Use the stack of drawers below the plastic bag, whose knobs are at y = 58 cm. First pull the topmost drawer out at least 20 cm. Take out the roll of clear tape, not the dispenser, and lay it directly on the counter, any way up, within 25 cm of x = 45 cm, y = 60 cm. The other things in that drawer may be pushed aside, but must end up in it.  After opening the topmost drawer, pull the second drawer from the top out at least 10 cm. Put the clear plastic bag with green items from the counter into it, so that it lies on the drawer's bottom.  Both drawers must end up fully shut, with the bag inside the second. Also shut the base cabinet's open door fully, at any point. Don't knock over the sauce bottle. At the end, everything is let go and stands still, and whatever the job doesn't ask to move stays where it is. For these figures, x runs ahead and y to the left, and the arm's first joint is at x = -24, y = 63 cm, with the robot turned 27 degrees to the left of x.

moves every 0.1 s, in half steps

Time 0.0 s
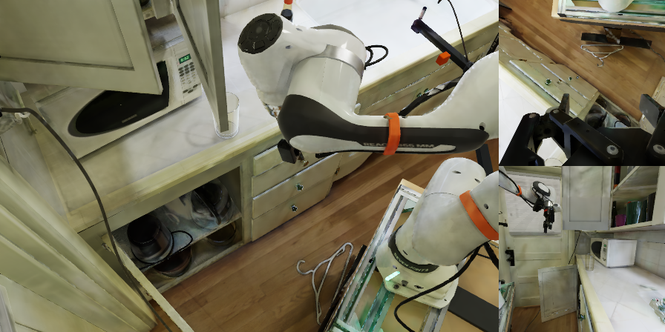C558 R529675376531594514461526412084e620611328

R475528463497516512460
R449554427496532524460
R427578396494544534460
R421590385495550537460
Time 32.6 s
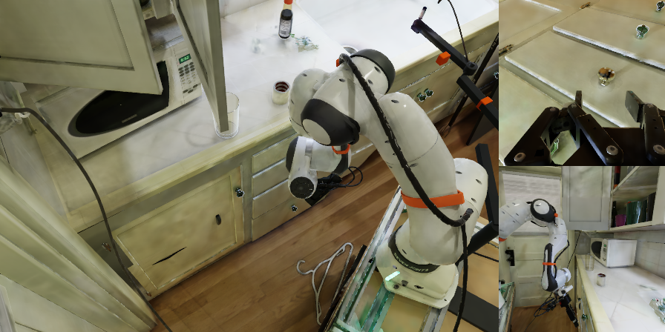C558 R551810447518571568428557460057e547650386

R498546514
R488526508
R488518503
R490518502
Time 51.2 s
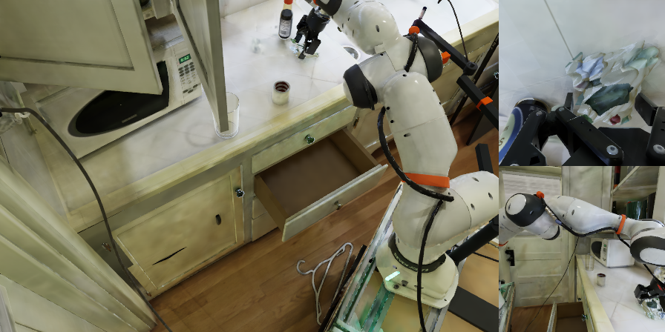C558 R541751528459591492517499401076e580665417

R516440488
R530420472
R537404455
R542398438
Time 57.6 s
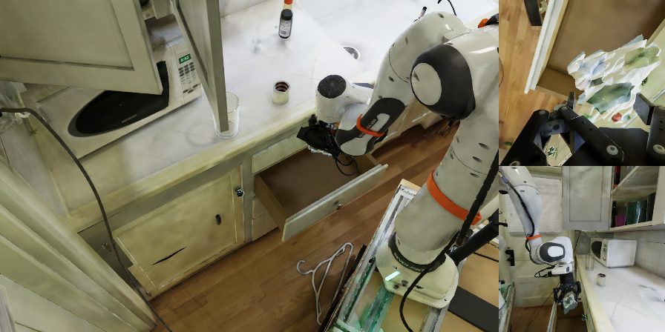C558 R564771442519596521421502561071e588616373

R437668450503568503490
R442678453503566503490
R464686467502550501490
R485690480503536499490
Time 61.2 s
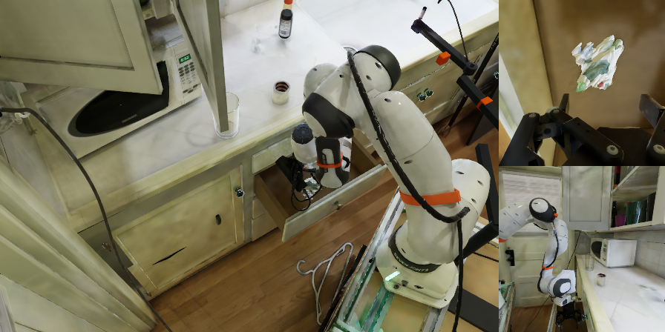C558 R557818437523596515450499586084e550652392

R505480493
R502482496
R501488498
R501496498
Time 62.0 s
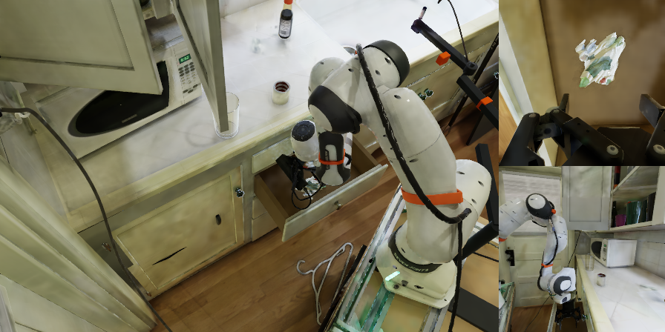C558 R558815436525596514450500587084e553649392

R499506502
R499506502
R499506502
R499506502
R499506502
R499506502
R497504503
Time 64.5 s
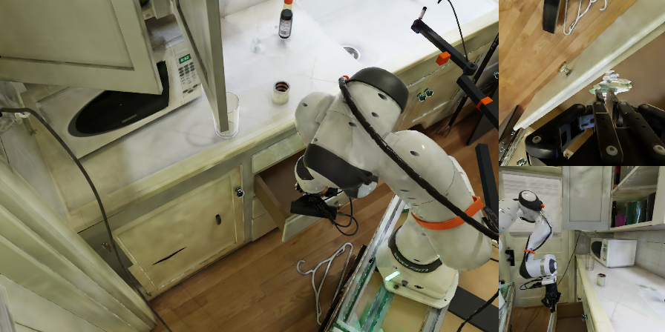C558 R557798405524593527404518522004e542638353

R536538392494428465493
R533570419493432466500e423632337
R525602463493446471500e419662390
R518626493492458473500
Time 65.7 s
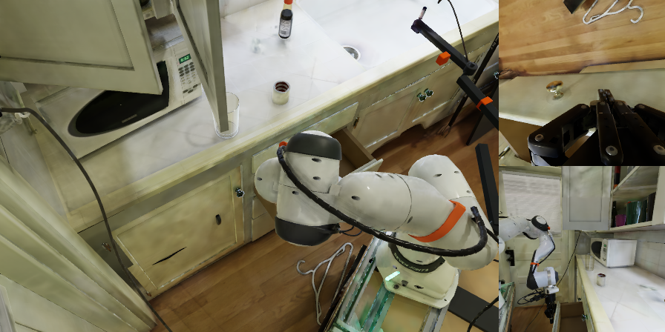C558 R554821406532587537412542477000e525668342

R408490641528456495500
R402494649538446493500
R399500650541440492500
R397506651543438492500
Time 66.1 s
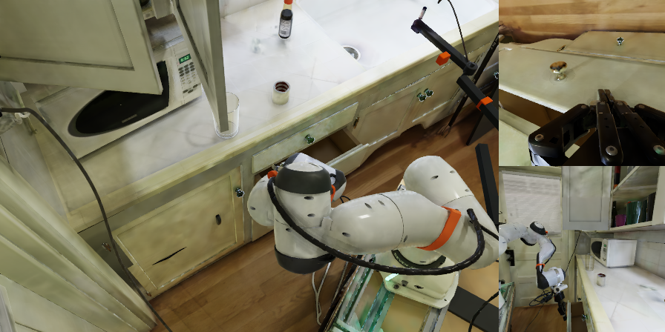C558 R543818425524580555420549465000e524680332

R408512635533454495500
R421516621520470498500e503616497
R439516594509484500500e493548547
R457512573500494500500
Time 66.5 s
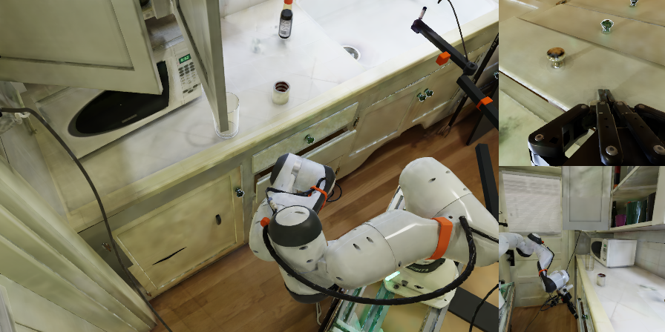C558 R533819439515571568427555459000e525700323

R469504561
R474500554
R475496548
R474494545
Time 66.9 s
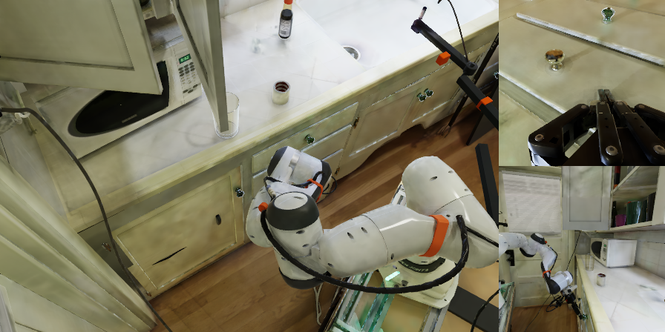C558 R530820445515572567427554458000e523700330

R480494535
R480492531
R480492531
R480492531
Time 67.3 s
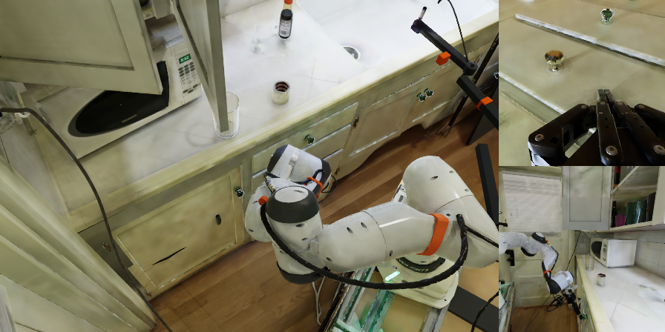C558 R530820446515573566427554458000e523698332

R480492531
R480492531
R480492531
R480492531
R495484502
R509476475
R521466446503500499540
R537458420503500499540
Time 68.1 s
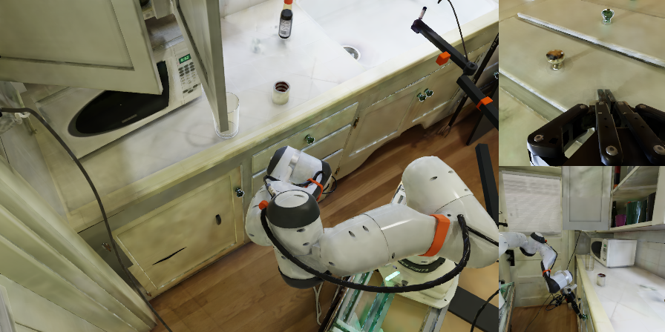C558 R530819443515572567428555457007e524698328

R545444402502502501540
R547432396499504502540
R547422398499504502540e532412403
R545418397497506503540
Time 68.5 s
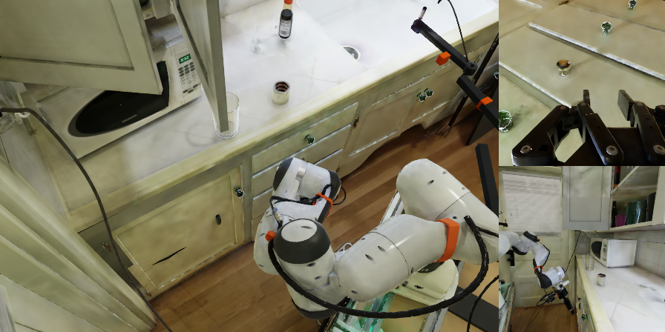C558 R534811430514571570429556458042e528695312

R539438421495506502540
R535458445494506499538
R527474473495506498529
R520484489496506498521
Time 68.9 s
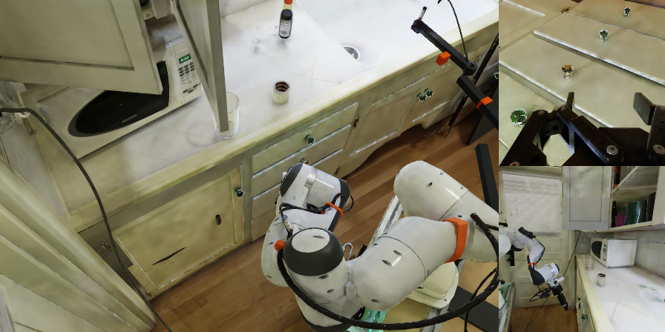C558 R537806422513572569427554458077e531688305

R515488496496504498512
R514492497
R512494497
R507496494
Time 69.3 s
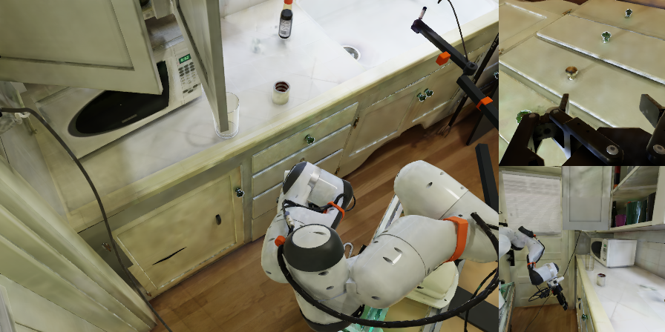C558 R538804422514572568427554458085e531686306

R502500495
R498502495
R498504495
R499506497
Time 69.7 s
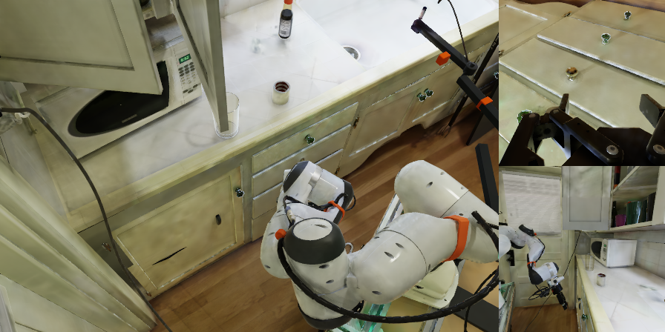C558 R538804422515573567427554458085e530683307

R501506498
R502504501
hold
R500500504
R500500504
R500500504
R500500504
R500500504
R498500504
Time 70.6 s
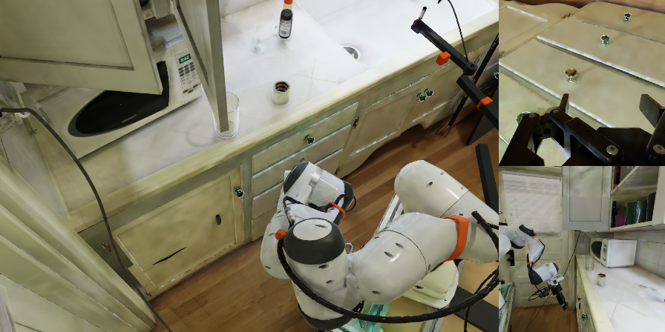C558 R539804421515573567427554458085e530683307

hold
hold
R496500500
R496500500
R496500500
R496500500
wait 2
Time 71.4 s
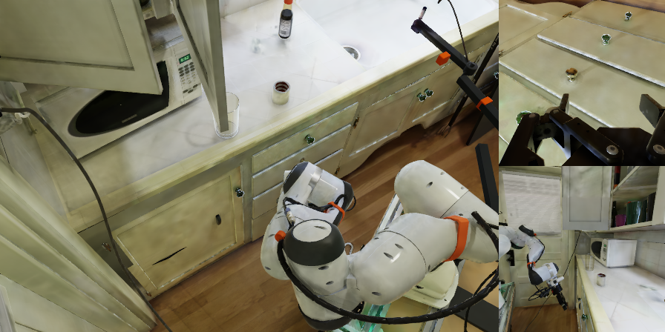C558 R539805422515572567428554458085e530684307

hold
hold
hold
hold
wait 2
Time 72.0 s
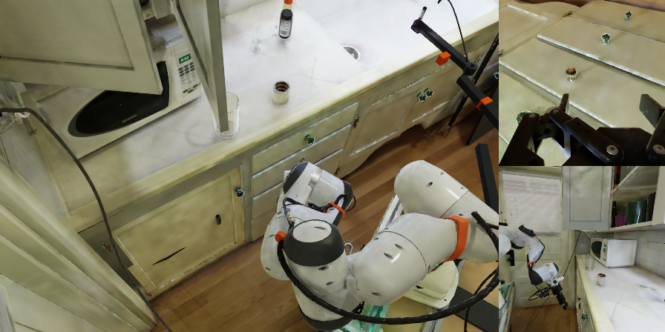C558 R539805422515572567427554458085e530684306

hold
hold
hold
hold
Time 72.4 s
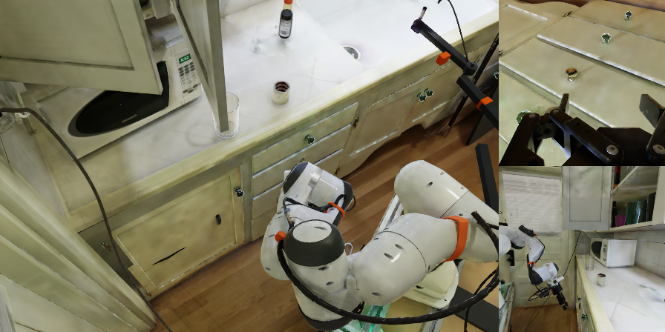C558 R539804422515572567427554458085e530684306

done
